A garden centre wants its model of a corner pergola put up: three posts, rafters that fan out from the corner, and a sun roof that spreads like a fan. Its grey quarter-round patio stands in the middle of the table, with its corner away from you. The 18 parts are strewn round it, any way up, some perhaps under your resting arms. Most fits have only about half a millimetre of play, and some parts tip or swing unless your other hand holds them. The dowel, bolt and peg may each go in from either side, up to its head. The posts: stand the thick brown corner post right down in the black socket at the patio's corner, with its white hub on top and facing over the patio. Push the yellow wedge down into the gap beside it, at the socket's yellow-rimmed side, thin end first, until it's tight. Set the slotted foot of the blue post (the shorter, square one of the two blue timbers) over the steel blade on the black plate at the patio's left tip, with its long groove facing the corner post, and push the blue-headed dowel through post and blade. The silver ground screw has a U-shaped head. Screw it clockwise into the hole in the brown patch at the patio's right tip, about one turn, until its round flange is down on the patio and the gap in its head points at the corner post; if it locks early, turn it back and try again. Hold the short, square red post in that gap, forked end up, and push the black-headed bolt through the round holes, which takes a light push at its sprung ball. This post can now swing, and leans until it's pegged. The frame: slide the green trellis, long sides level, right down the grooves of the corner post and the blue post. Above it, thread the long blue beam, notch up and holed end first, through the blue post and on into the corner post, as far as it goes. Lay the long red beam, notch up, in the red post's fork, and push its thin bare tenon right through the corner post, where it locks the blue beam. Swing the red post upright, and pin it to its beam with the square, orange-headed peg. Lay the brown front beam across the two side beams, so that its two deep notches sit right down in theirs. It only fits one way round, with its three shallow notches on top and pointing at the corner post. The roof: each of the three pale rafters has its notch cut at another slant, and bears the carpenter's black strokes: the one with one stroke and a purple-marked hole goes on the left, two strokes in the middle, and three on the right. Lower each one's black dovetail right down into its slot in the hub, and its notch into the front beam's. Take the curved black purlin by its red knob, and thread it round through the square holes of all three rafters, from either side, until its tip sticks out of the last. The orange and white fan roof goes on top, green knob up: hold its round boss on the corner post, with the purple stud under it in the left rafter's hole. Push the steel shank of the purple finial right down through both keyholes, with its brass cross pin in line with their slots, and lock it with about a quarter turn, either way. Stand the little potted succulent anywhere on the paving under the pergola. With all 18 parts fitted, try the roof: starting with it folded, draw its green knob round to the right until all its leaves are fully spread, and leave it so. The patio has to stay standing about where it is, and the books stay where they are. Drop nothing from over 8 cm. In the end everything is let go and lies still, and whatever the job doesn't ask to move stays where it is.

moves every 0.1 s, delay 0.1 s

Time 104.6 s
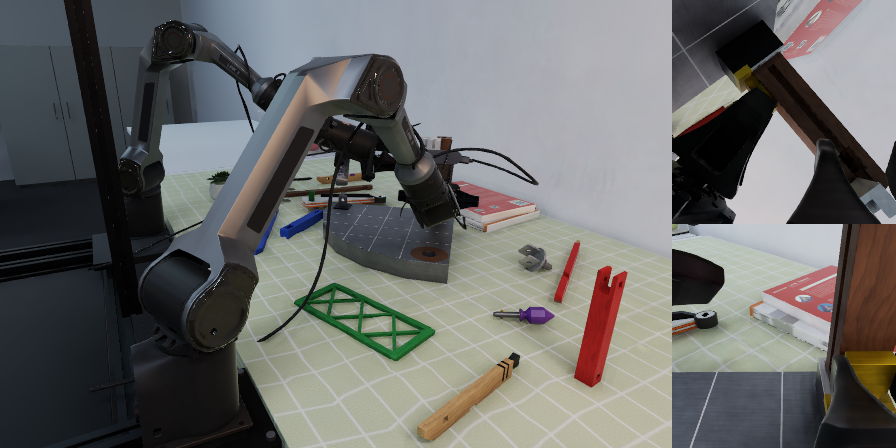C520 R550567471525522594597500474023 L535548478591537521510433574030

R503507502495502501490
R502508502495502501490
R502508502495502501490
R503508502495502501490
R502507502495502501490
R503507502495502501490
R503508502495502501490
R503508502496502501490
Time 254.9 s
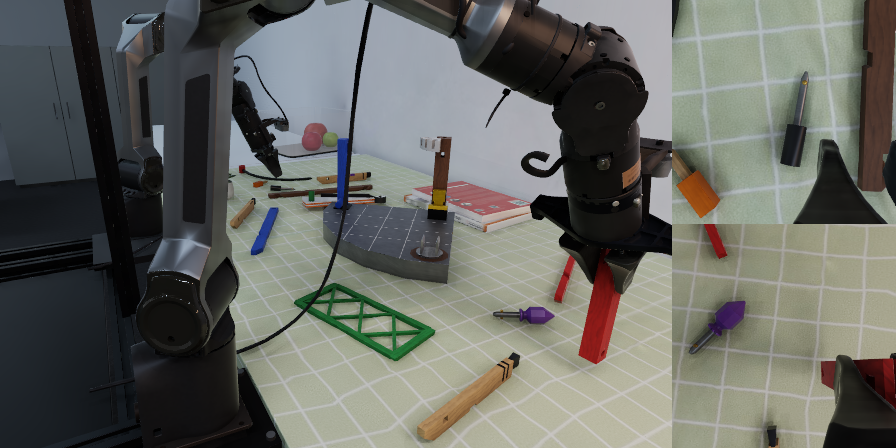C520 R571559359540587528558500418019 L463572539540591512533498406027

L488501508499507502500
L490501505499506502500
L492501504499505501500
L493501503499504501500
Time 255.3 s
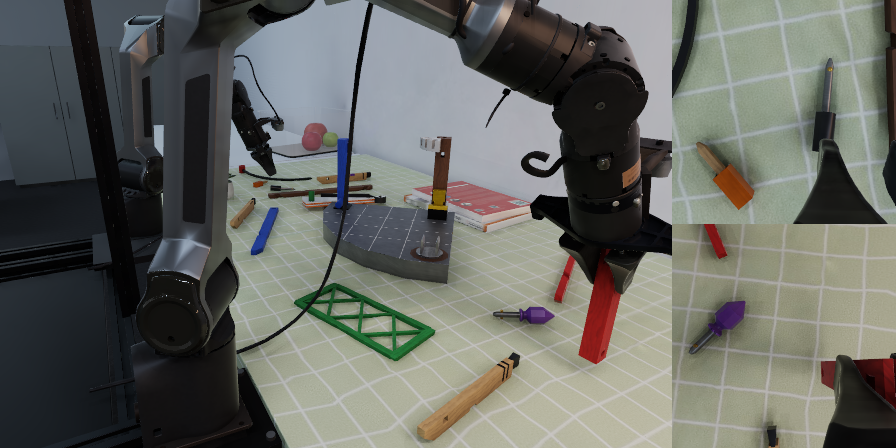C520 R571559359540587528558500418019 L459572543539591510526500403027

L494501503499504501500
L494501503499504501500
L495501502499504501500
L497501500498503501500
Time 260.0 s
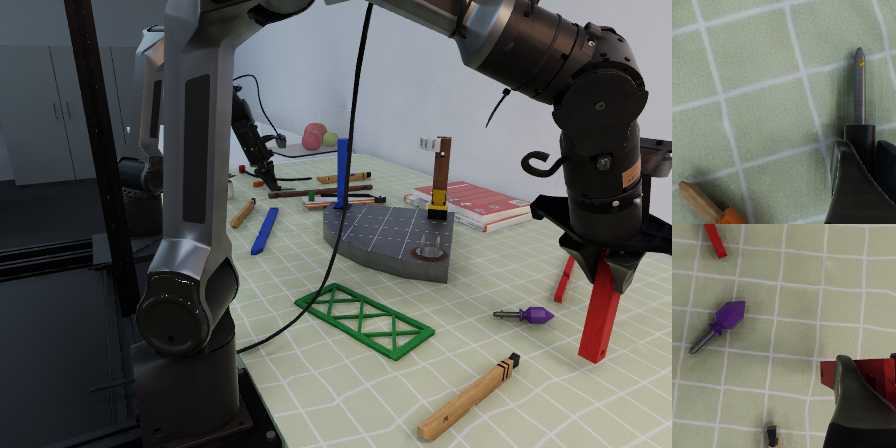C520 R571559358540587528558500418019 L460584545540592506520498402013

L500502499500499500487
hold
hold
hold
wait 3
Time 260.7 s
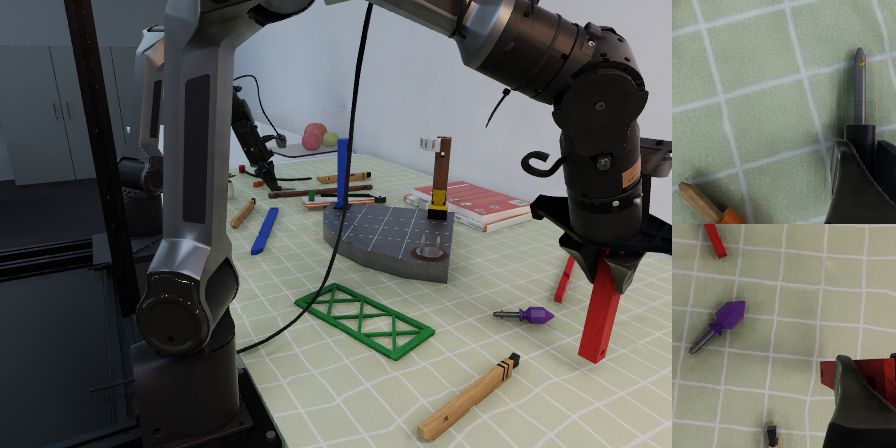C520 R571559358540587528558500418020 L460584545540591506520498402013

hold
hold
R498498515500497499490 L499491499
R496495530500493499490 L499481499
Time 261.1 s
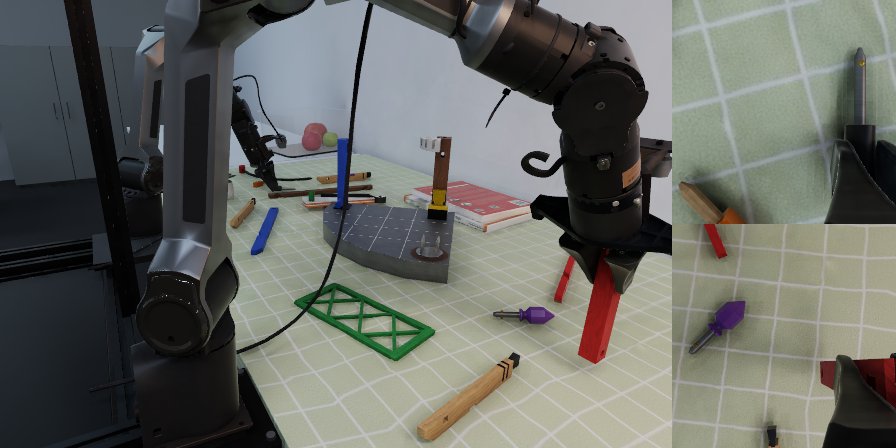C520 R571559358540587528558500418020 L461584545540591506520498402013

R494493541500490499490 L499473499
R496495531500492500490 L501475500
R494495531500492500490 L515475498500499496490
R492494533500491501490 L528475494499498493490
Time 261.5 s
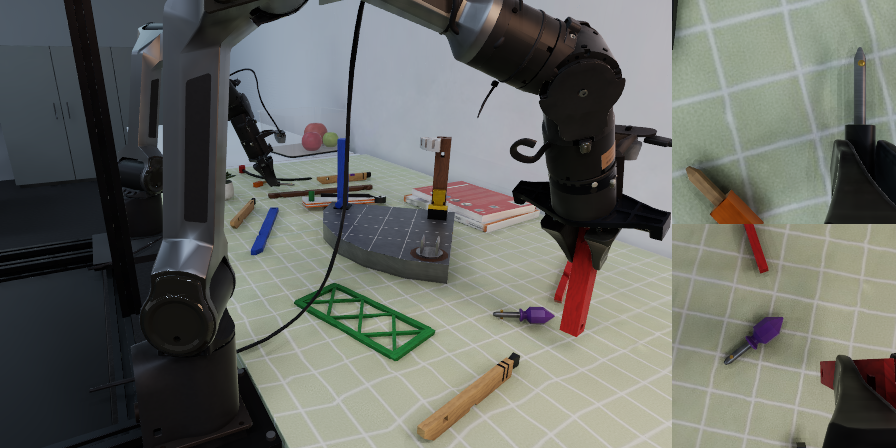C520 R570557369538587532565500424020 L460580544539592506521497402013

R489494541500489501490 L537473491498498491490
R486493543500489501490 L542471488497497490490
R484493543500489500490 L542470486497497490490
R484492542500489500490 L542470485496497489490
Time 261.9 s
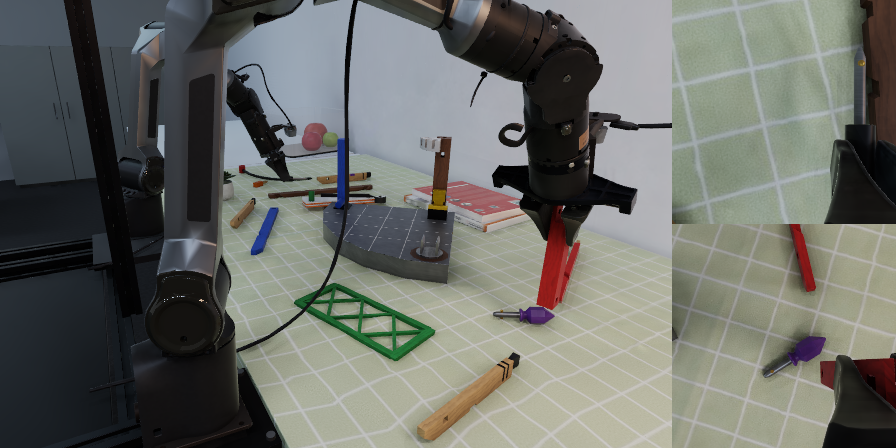C520 R566555381534587536573500432020 L471575541545589505523493403013

R482492541500489500490 L541469483495497489490
R481492541500489500490 L540469482495497489490
R480492540500489501490 L540468481495498489490
R478491539500489501490 L539468479494498489490
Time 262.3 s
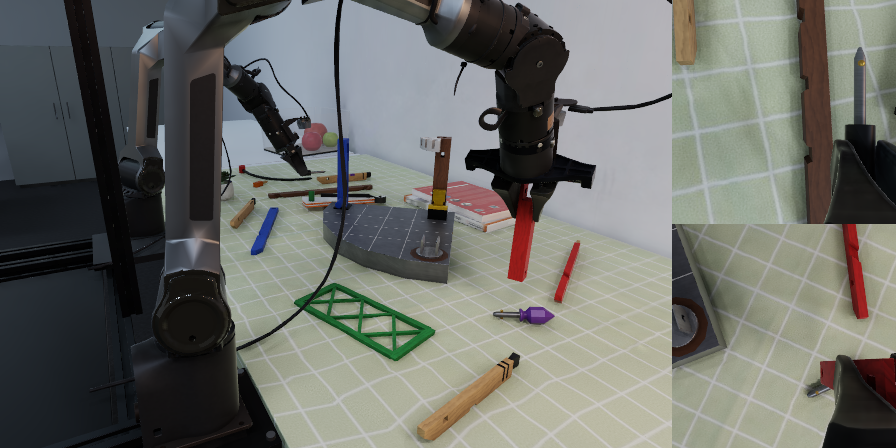C520 R562552393530587540580500440020 L481570535552586502525487404013

R476492538500489500490 L537467477494498490490
R475493538500489500490 L536467476493498490490
R474492537500489500490 L535466474493499490490
R473491536500490500490 L534465473493499490490
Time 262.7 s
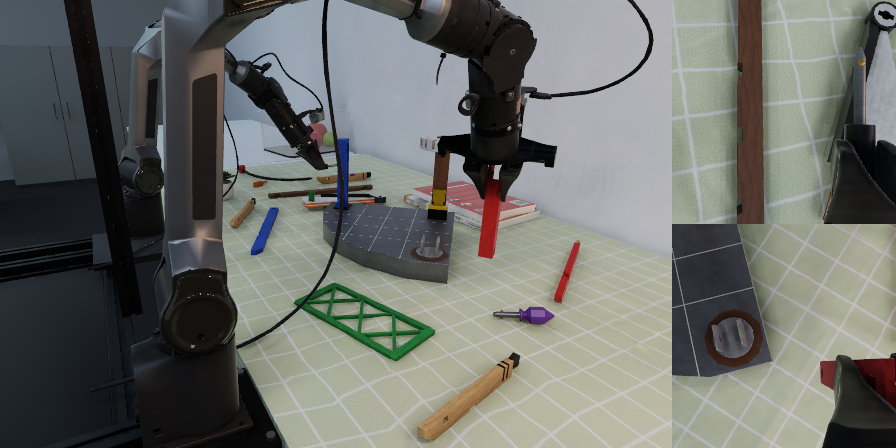C520 R553549407524587543588500452020 L494563527559580497526477406013

R472491535500490500490 L533465472492499490490
R470491534500490500490 L532465470492500490490
R469491532500489500490 L530465469491500490490
R468491531500489500490 L529464468491500490490
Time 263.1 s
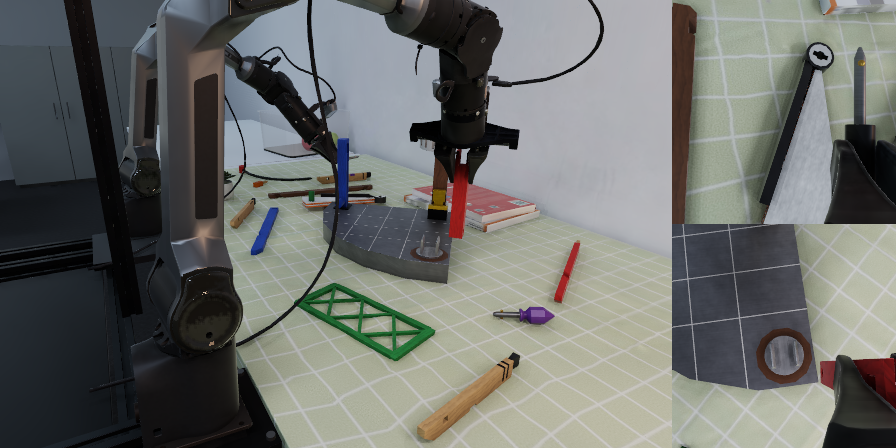C520 R546547417520587546592500461020 L503558519565576492526468409013

R478500521499493500490 L528463467491501490490
R488509511499496500490 L526463466491501491490
R495516504 L525462465490501491490
R498515502 L523462464490501491490
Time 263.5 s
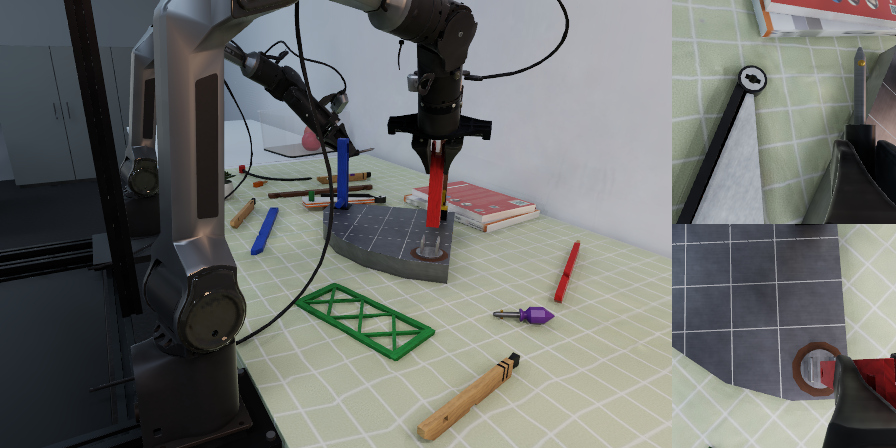C520 R538545425515587547595500470020 L512550508571569484523456413013

R499511502 L521462463489502491490
R499507503 L520462463489502491490
R499506503 L519461462489503492490
R499506503 L517461461489503492490
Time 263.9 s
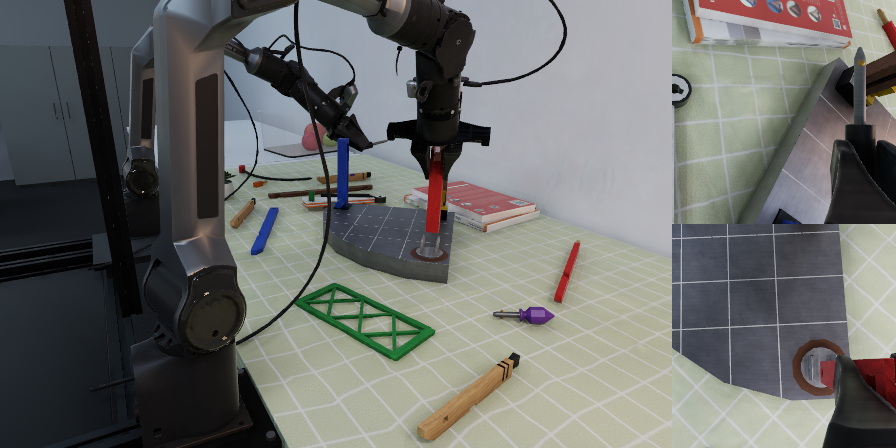C520 R538547424515587547595499470020 L519543496574562476520445419013

R499506503 L515460460489503493490
R499507503 L514462459488503493490
R499506502 L513463458487504494490
R499505501 L511464457487504494490
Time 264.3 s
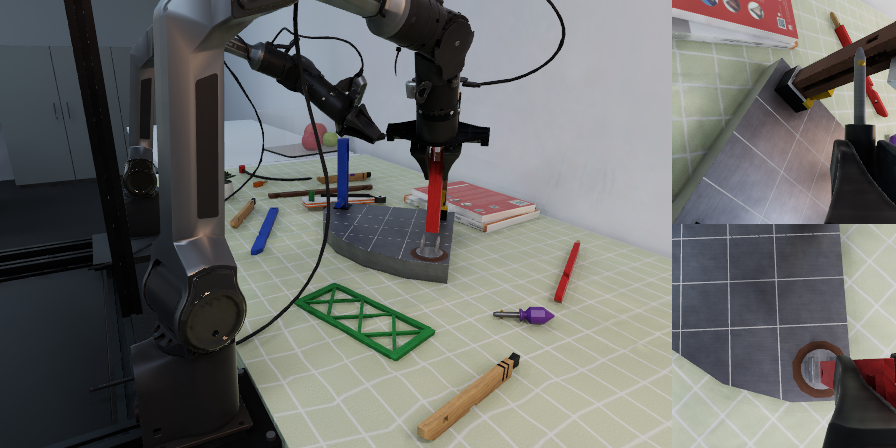C520 R538547425516587547595499470020 L524536484576556468516435426013

R499505501 L510469456486504496490
R499504501 L510475454485505498490
R500504501 L510477454485505499490
R499504501 L509486454485505501490
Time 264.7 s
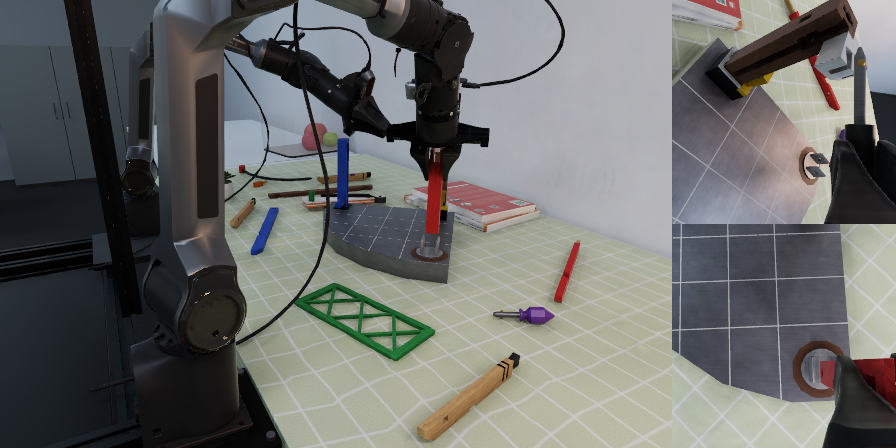C520 R537548425516587547595499470020 L527531471576549458513424436013

R499504501 L508494454485505503490
R499504501 L508498456485504504490
R499504501 L507500457485504505490
R499504501 L506501458486504505490
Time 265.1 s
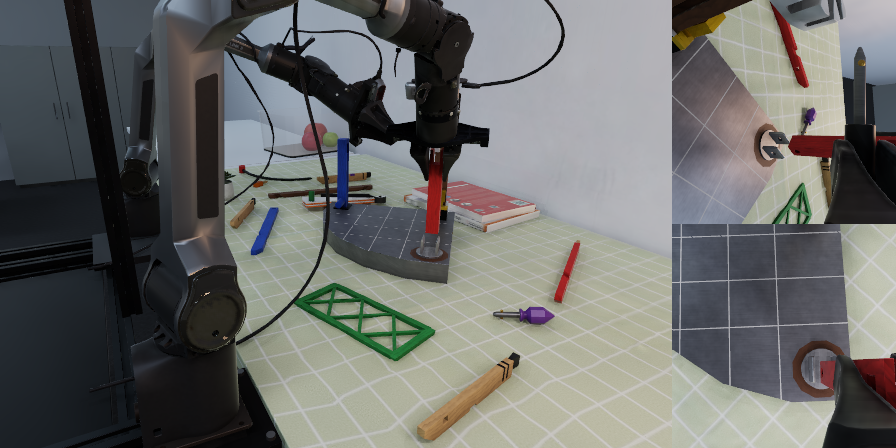C520 R537548425516587547595499470020 L529532457571546447516416448013

R500503501 L506500461487504505490
R500502501 L504496472491503503490
L503495476492502502490
L502494479493502501490
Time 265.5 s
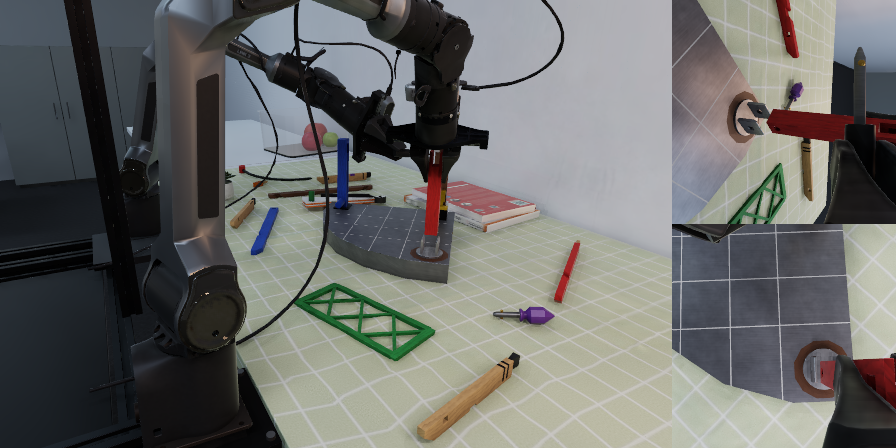C520 R537549425515587547596499470020 L530537445566545440522412458013

L503494480493502501490
L503494483494502501490
L503493486495501501490
L503491488496501500490
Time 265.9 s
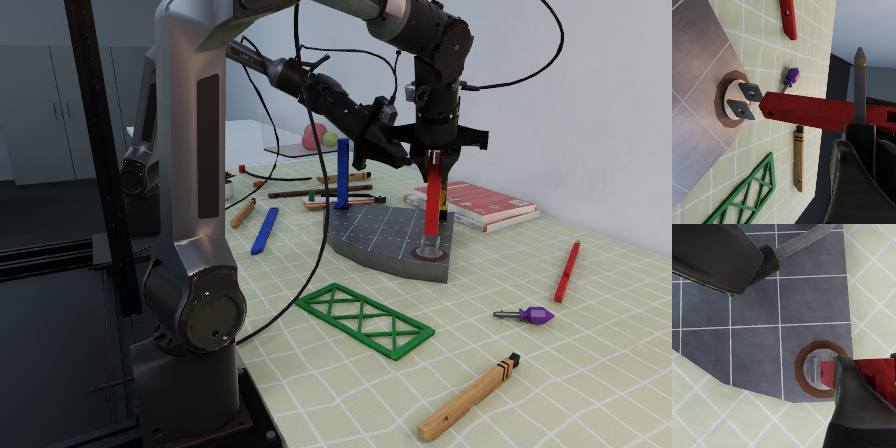C520 R537549425515587547596499470020 L530539440563545436526411463013

L503490489496501499490
L503490490496501499490
L503491491496501499490
L503490491496501499490
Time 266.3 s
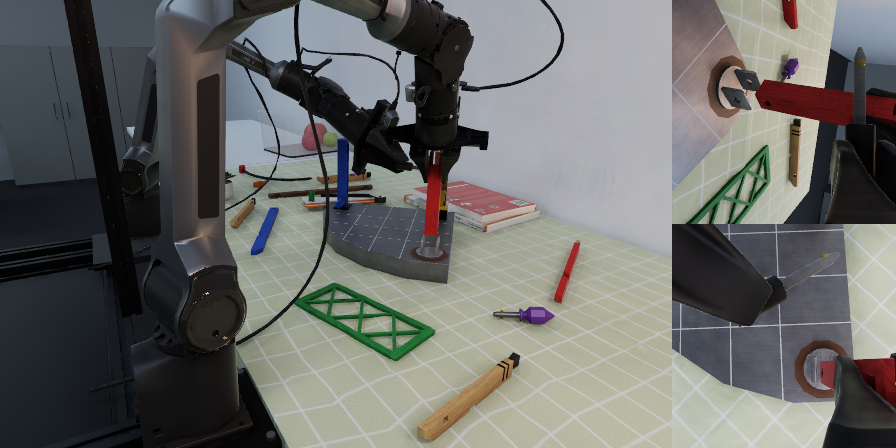C520 R537549425515587547596499470020 L530540436561544435528410466013

L503489494497501498490
L503488496498501498490
L503487498499501497490
L503487498499501497490
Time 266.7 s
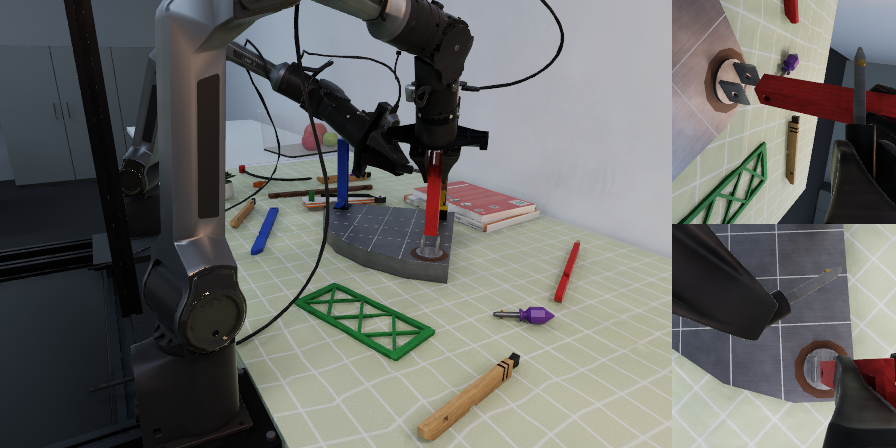C520 R537549425515587547596499470020 L530541435561544434529410467013

L503488498499501497490
L503488498499501497490
L503488498499501497490
L503487498499501497490
L503487498499501497490
L502490499
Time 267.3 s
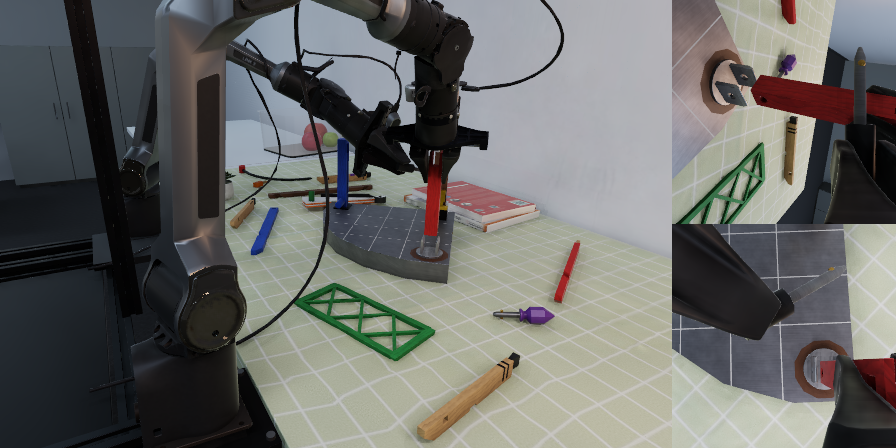C520 R537549425515587547596499470020 L531540435561543434529410468013

L501492499
L501492499
L501492499
L501492499
L501492499
L501492499
L500493499
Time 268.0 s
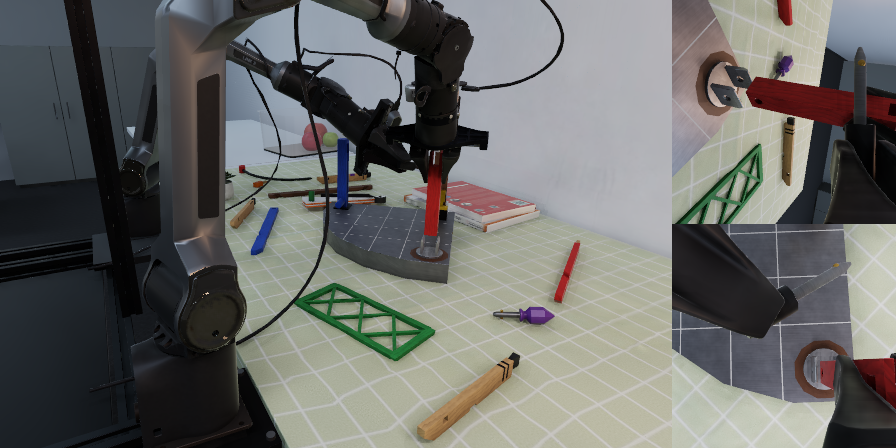C520 R537549425515587547596499470020 L531539435561543434528410468013

L499495499
L499497499
L499497499
L499497499
L499497499
L499497499
L499497499
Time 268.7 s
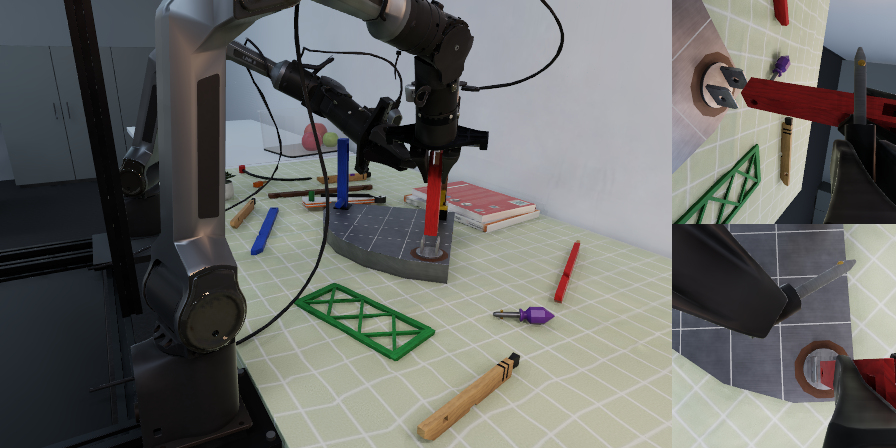C520 R537549425515587547596499470020 L531538435561542433527409468013

L499498500
L500498500
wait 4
R500501501
R500503502500499501490
R500503501
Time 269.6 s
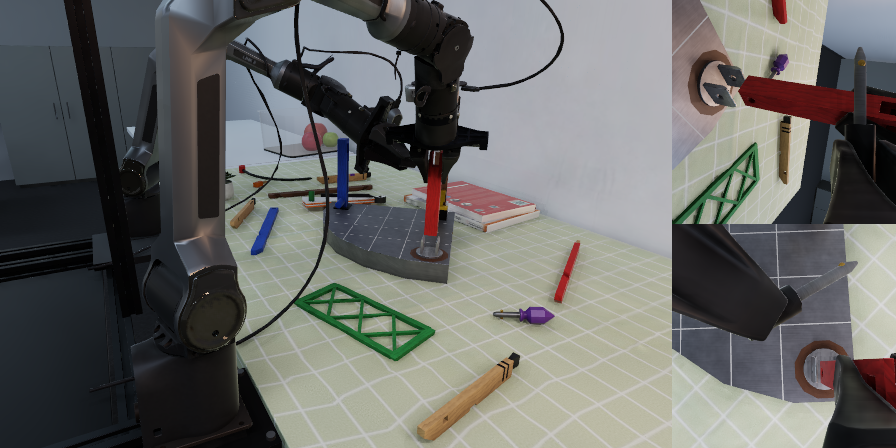C520 R537549425515587547596499470020 L531538434561542433527409468013

hold
hold
hold
hold
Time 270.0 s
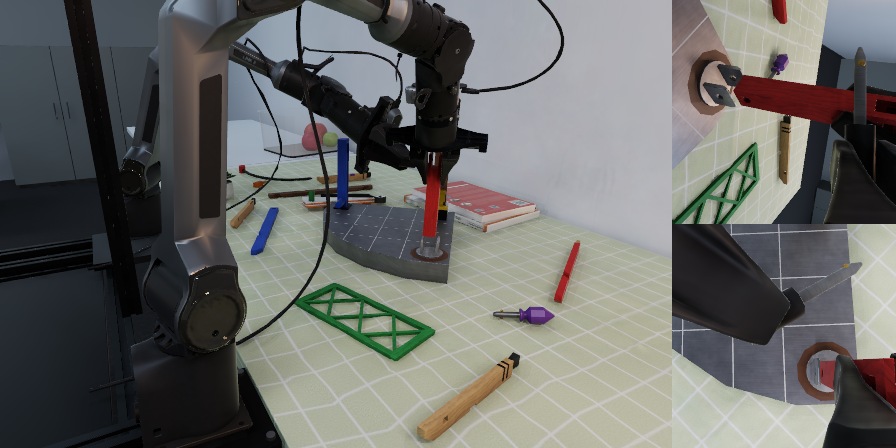C520 R537550426514587547596500471020 L531538434561542433527409468013

hold
hold
hold
hold
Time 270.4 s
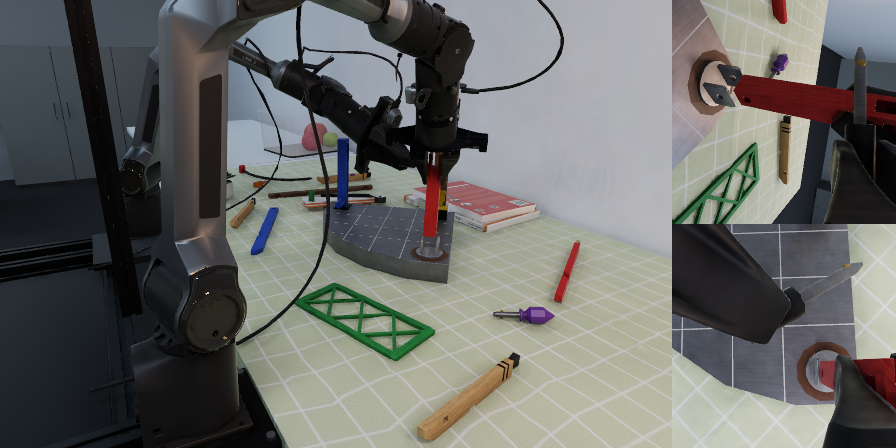C520 R537550426514587547596500471020 L531538434561542433527409468013

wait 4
R500503500
R500506500
R500507500
R500509499
R501511499
R500510499
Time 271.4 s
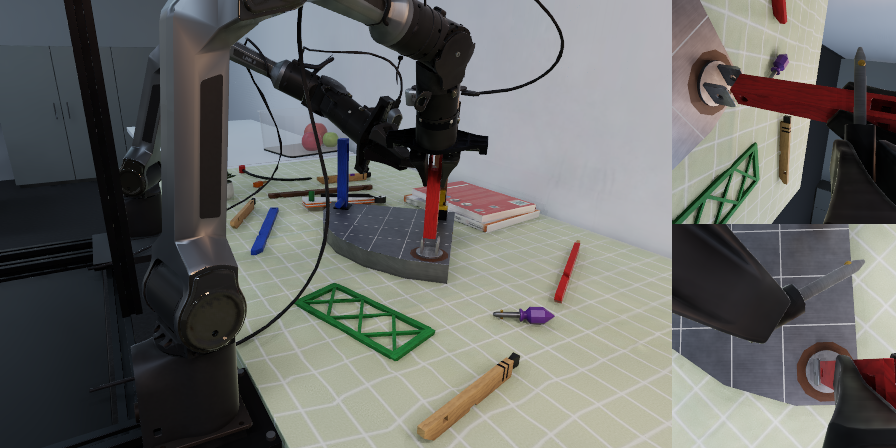C520 R537551426514587547596500472020 L531538434561542433527409468013

R501508499
R500505499
R500504499
R500504499
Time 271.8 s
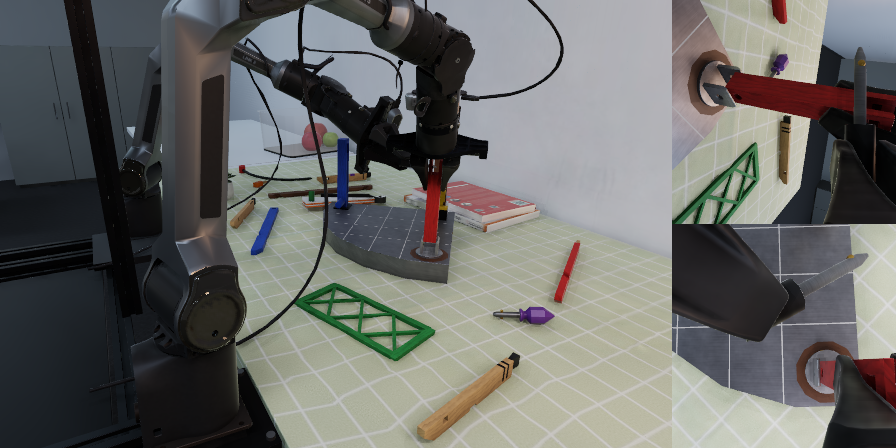C520 R537552426514587547596500472020 L531538434561542433527409468013

R500504499
R500504499
R500504499
R500503499
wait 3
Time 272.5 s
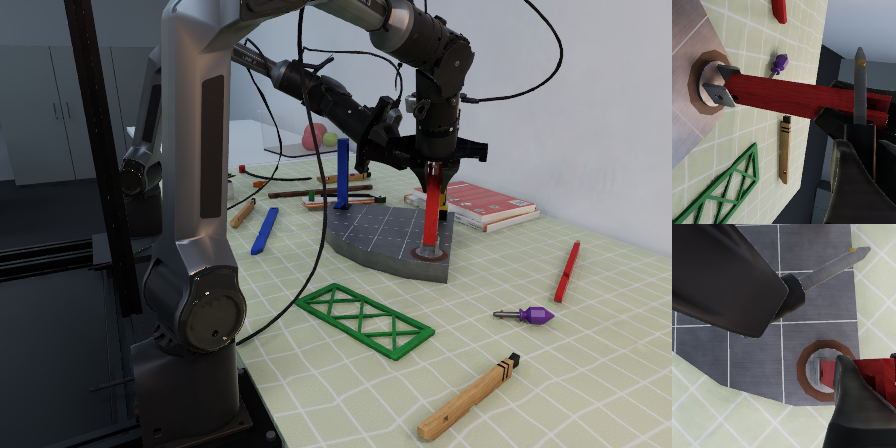C520 R537553425514587547596500471020 L531538434561542433527409468013

hold
R500503500
R500506500
R500506500
R500507500
R500508501
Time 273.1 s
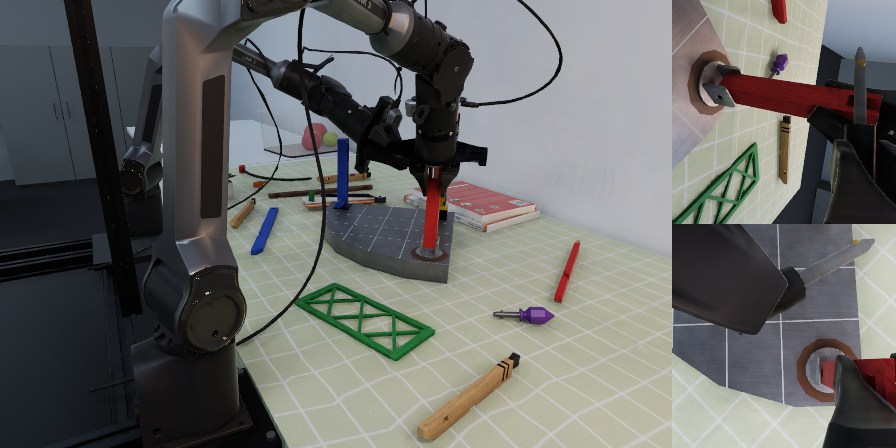C520 R537554425514587547596500471020 L531538434561542433527409468013

R500507501
R500504501
hold
hold
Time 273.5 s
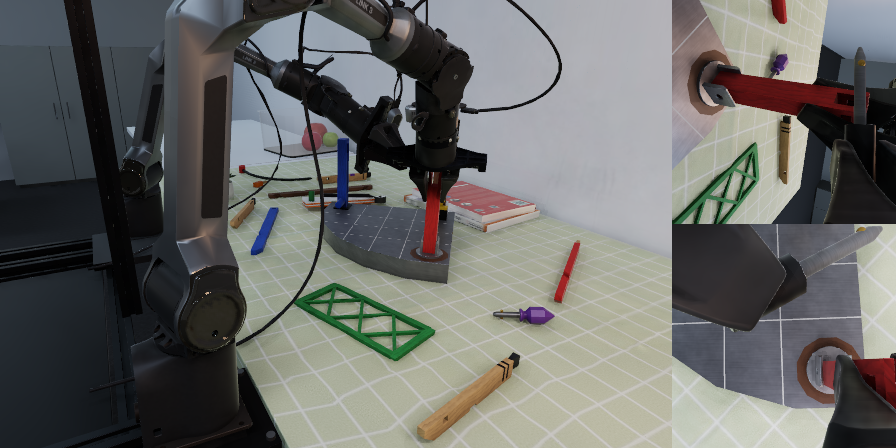C520 R537556425514587547596500471020 L531538434561542433527409468013

hold
L496510498506504498490
L493520496512508497490
L490528495517512496490
L487535494520514496490
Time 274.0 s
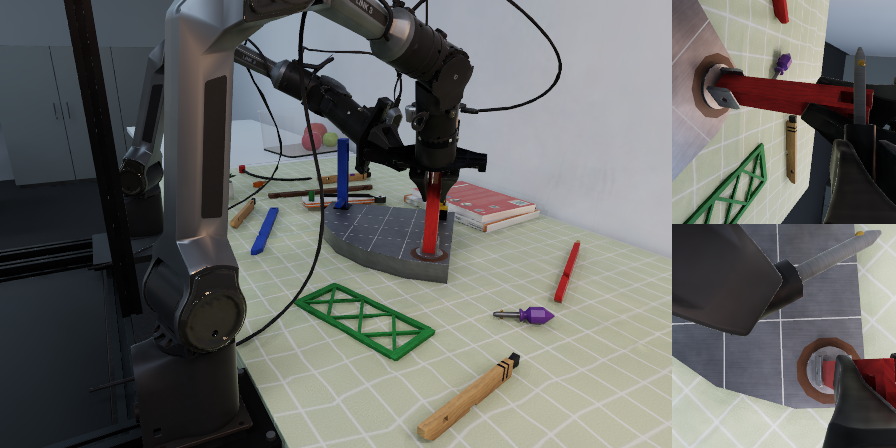C520 R537556425514587547596500471020 L530539434560544433523410462013

L487540494520515497490
L487543495520515498490
L486544496519515498490
L486543496519516498490
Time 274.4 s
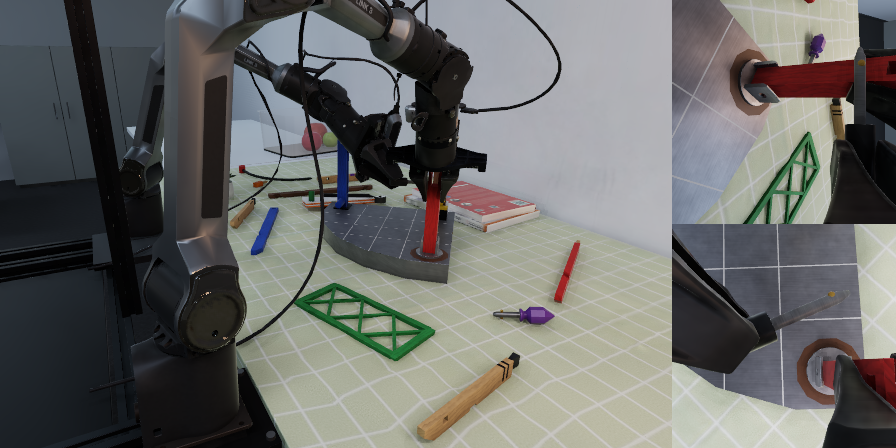C520 R537557425514587547596500471020 L527547431553554434510419442013

L486542497519516498490
L487542497519516498490
L487541498518516497490
L487540498517516497490
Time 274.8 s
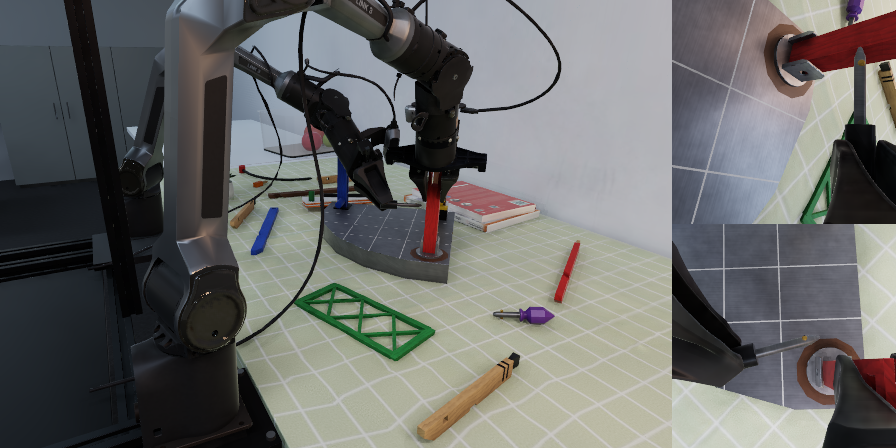C520 R537556425514587547596500471020 L523557429544564437496431428013

L491531500513511499490
L492529501512510499490
L492528501511510499490
L493526501511510498490
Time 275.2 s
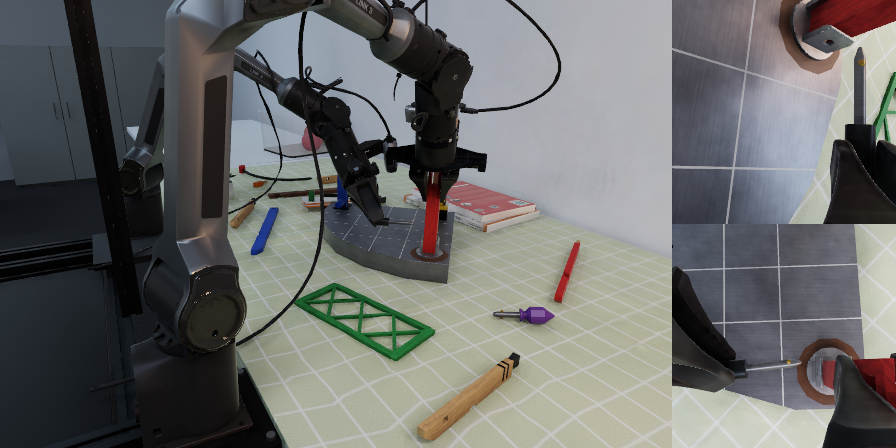C520 R537557425514587547596500471020 L519564428538570440483441421013

L494523501509508499490
L499518501506505500490
L503515500504503501490
L507513499504502501490
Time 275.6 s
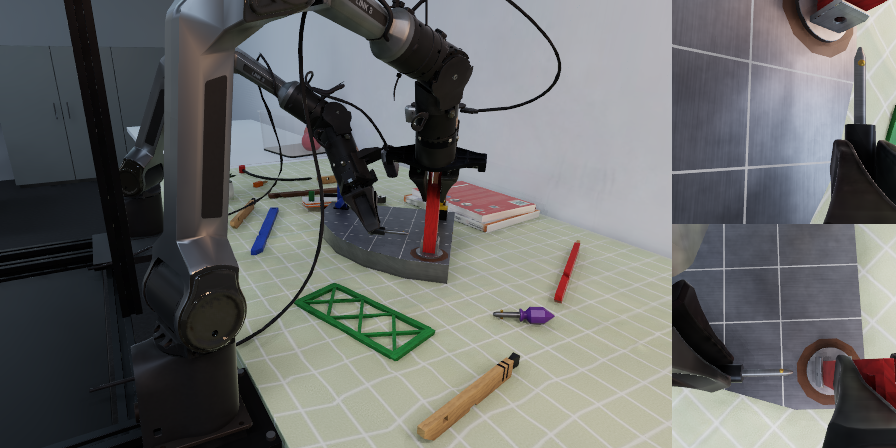C520 R537557425514587547596500471020 L518567428535573441476447419013

L508511498503501500490
L508510498
L505510498
L502510499
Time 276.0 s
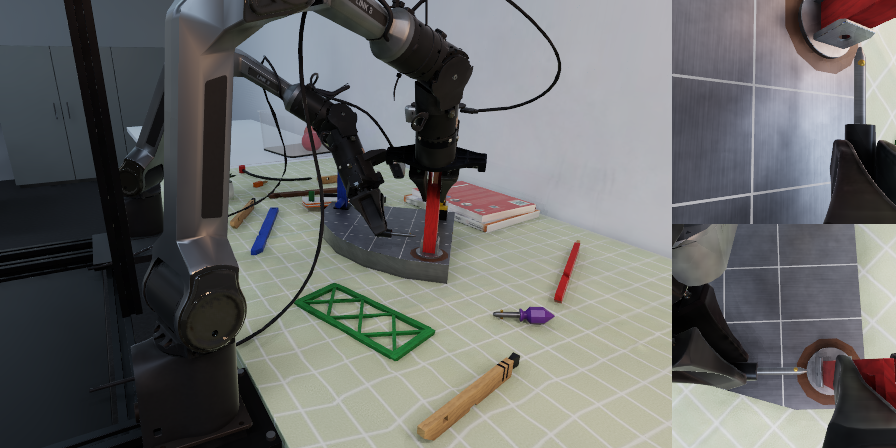C520 R537557425514587547596500471020 L521568427535574442474449418013

L500510500
L500510501
L500510501
L500510501
L500510501
L500510501
L499508500
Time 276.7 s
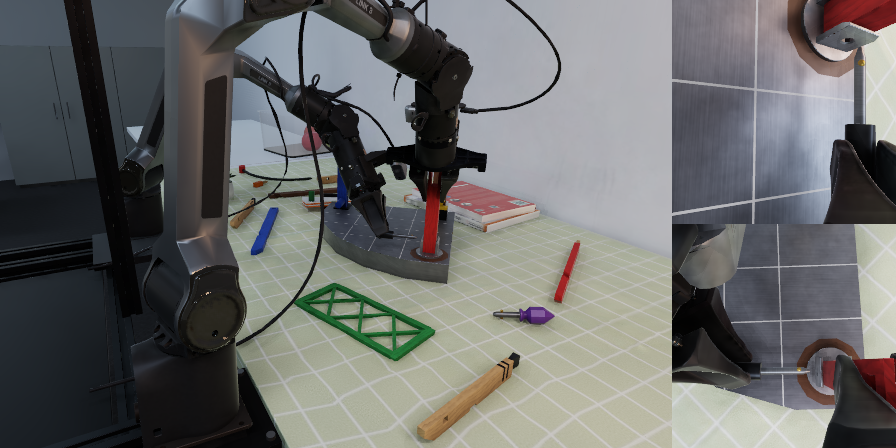C520 R537557425514587547596500471020 L521569427535574443474449418013

L499504500
L499502500
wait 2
L501503499500499499490
L503505498499498497490
L502505498499498497490
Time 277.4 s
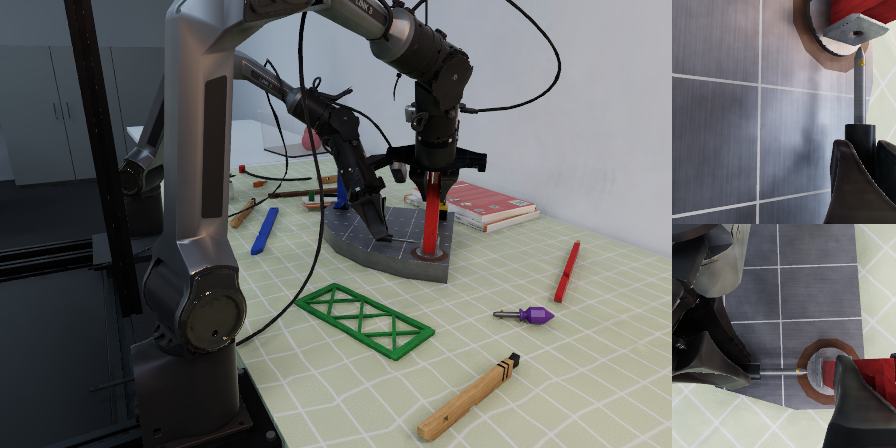C520 R537557425514587547596500471020 L521570427535575443474449418013

L501505499
L500504500
L500503500
L499503500
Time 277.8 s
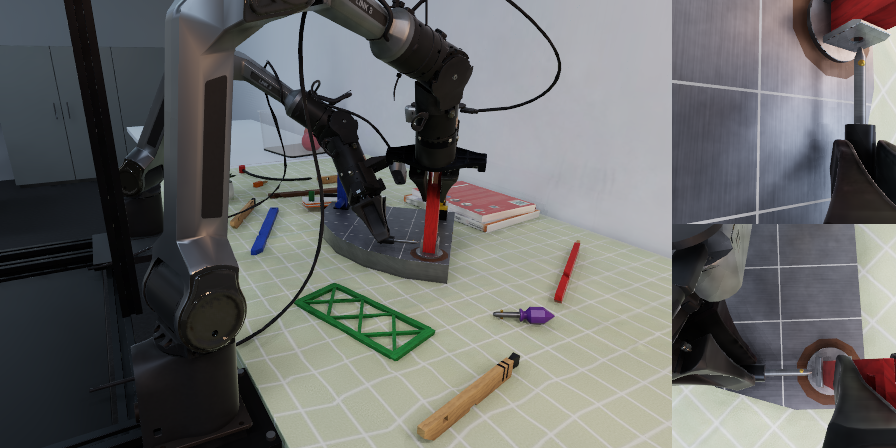C520 R537557425514587547596500471020 L522571427537573443474449418013

L499503500
L499503500
L499502500
L499502500
L499503500
L499503500
L499502500
L499503500
L499503500
L499502500
L499502500
L499503500
L499503500
L499502500
L499502500
L499503500
L499503500
L499503500
L499503500
L499503500
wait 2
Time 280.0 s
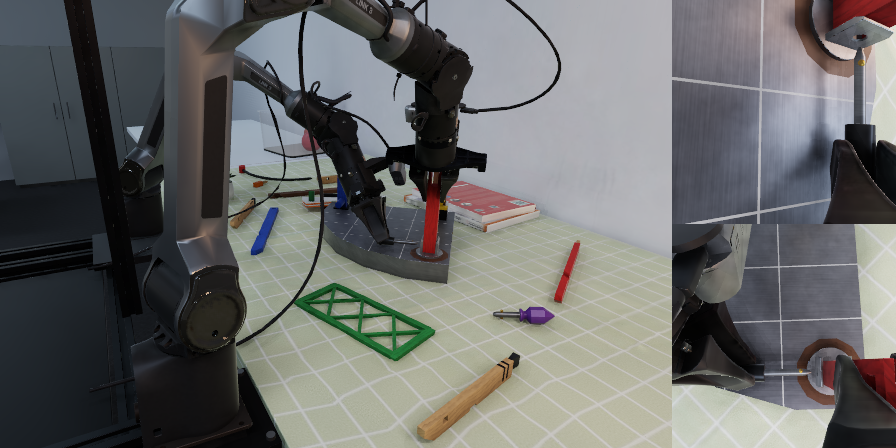C520 R537557425514587547596500471020 L521572427537573443474449418013

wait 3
L503499500
L506499499500501501490
L506498498
L507497498
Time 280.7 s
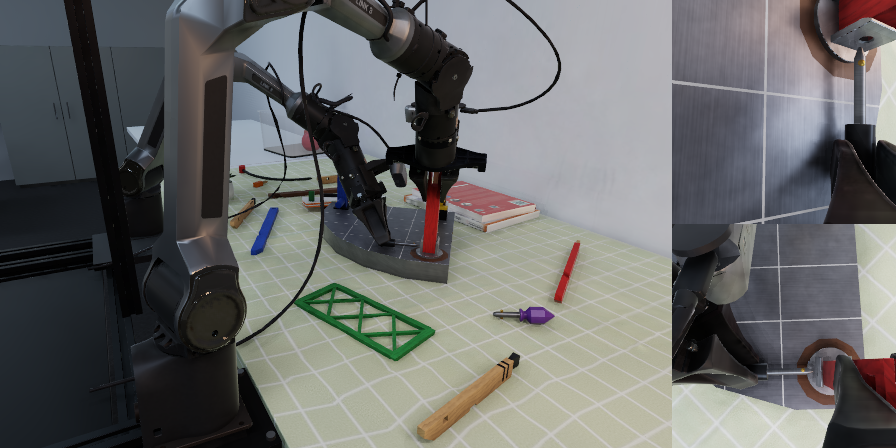C520 R537557425514587547596500471020 L522572427537573443474449418013

L508496498
L508496498
L507495498
L507495499
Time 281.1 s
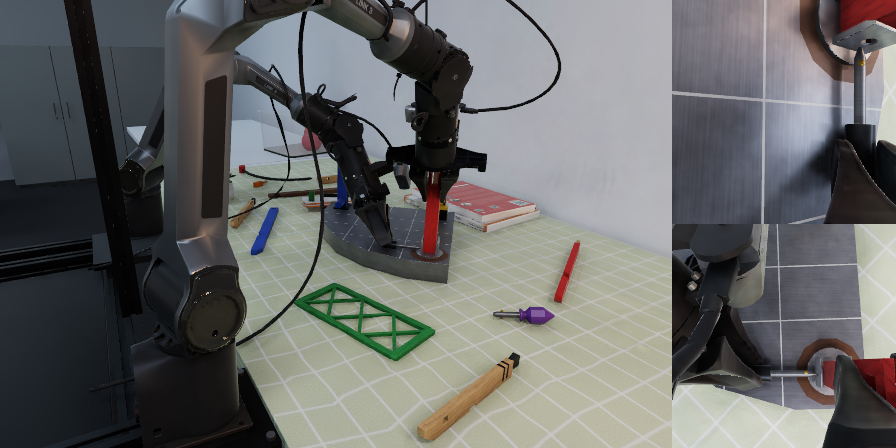C520 R537557425514587547596500471020 L523573426534574443474449418013

L507494499
L507494500
L507495499
L507494499
L507495500
L507495499
L507494499
L507494500
L507495500
L507494499
L507494499
L507495500
L507495500
L507494500
L507494499
L507495500
L507495500
L507494500
L507494500
L507495500
L507495500
L507494500
L507495500
L507495500
L507494500
L507494500
L507495500
L507495500
L506494500
L506494500
L505493501
L505493501
L505493502
L504492502
L505493501
L505494501
L505494501
L505494501
L505494501
L505494501
L505494501
L505494501
L505494501
L505494501
L504495501
L504495501
L504495501
L504495501
L504495501
L504495501
L504495501
L504495501
L504495501
L504496501
L504495501
L503494502
L503494502
L503494501
L502494499
L502494498
L502494499
L502495499
L502496499
L502497499
L502497499
L502498499
L502498500
L502499501
L503499502
L503499502
L503498503
L503498503
L503497503
L503497502
L503496502
L503495502
L503495501
L503495501
L503495500
L503496499
L503496499
L503496500
L503495501
L504496501
L504496501
L503496501
L503495500
L503496500
L504496501
L504495501
L504495501
L503496501
L503496501
L501496501
L499496502
L496496503
L494496504
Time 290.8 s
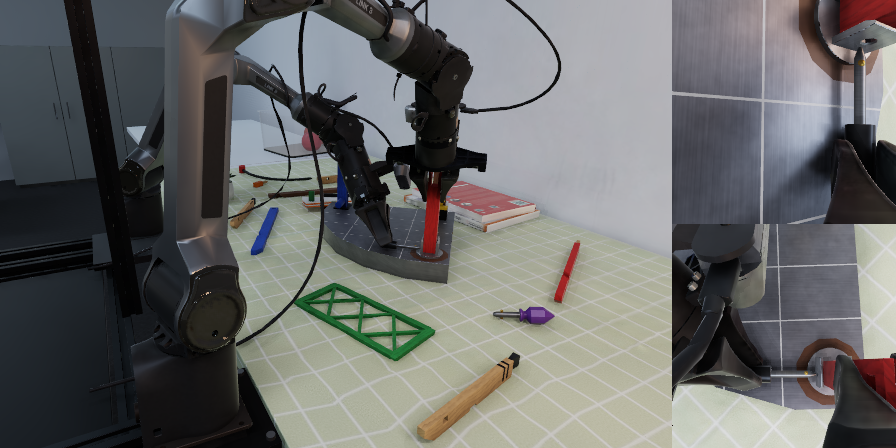C520 R537557425514587547596500471020 L523573426534574443474449418013

L494497503
L494500501
L493503501
L492503501
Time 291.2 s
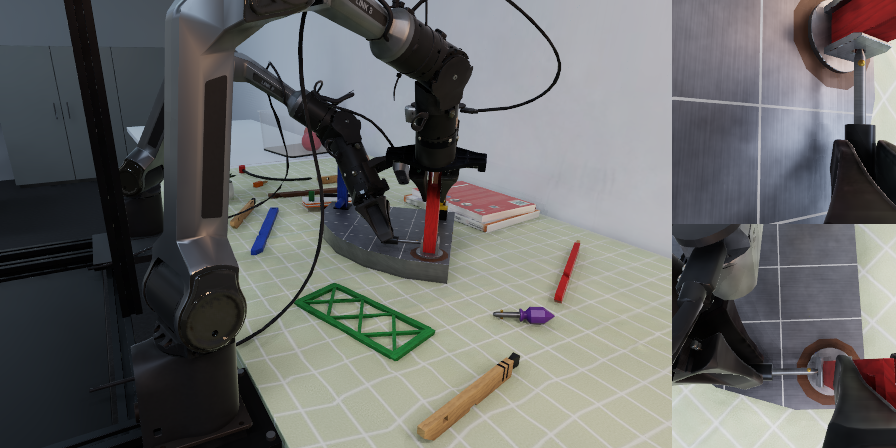C520 R537557425514587547596500471020 L523571426537573443474449418013

L492503500
L493503501
L493503501
L492503500
L492503500
L493503501
L493503501
L492503500
L492503500
L493503501
L493503501
L492503500
L492503500
L493503501
L492503501
L492503500
L493503500
L493503501
L493503501
L492503500
L492503500
L492503501
L492503501
L492503500
L493503500
L493503500
L492503501
L492503500
L492503500
L492503500
L492503500
L493503500
L494503500
L495503500
L495503500
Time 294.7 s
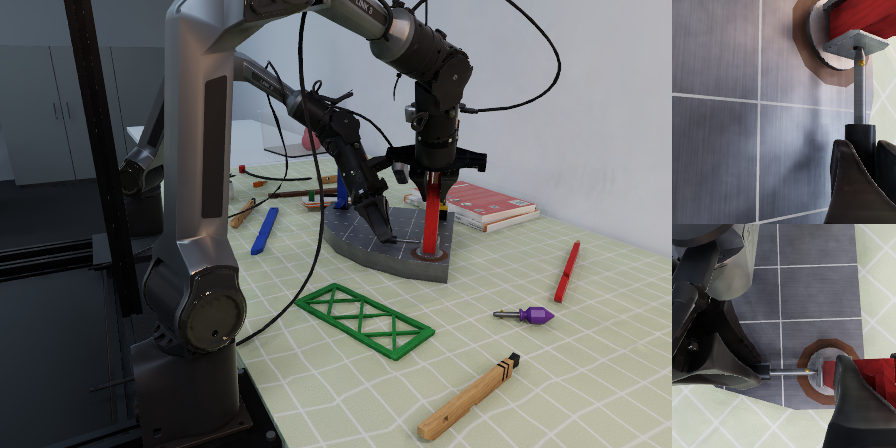C520 R537557425514587547596500471020 L523571426537573443474449418013

L495503500
L495503500
L497502501
L498501500
hold
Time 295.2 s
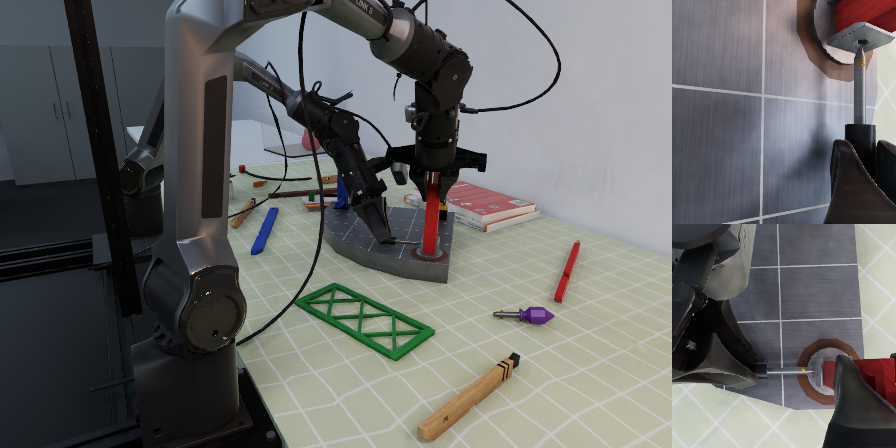C520 R537557425514587547596500471020 L522571427537574443474449418013

L498501499
hold
hold
hold
hold
L499500499
L500501499
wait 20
L502500499
L505500498
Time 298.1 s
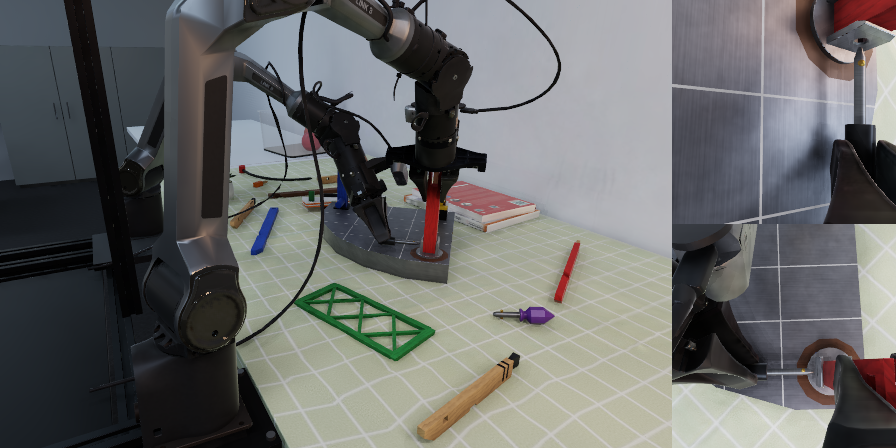C520 R537557425514587547596500471020 L522572427536574443474449418013

L507500497
L507501497
L504501498
L502501499
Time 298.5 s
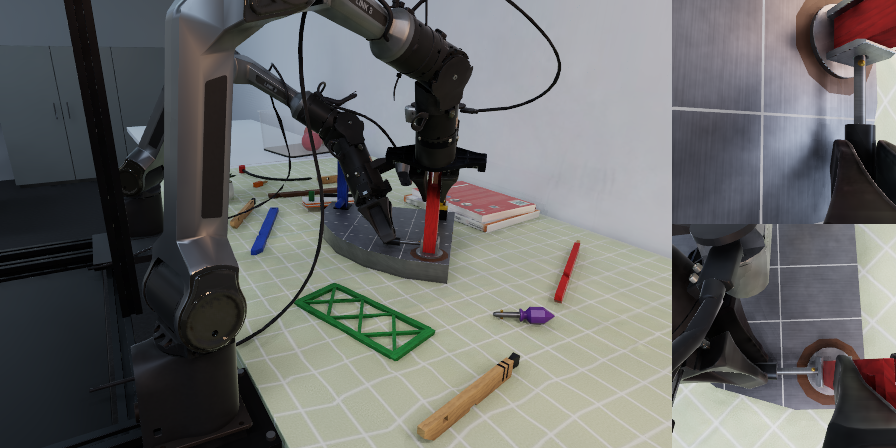C520 R537557425514587547596500471020 L524571426536573442474449418013

hold
hold
hold
L503501500
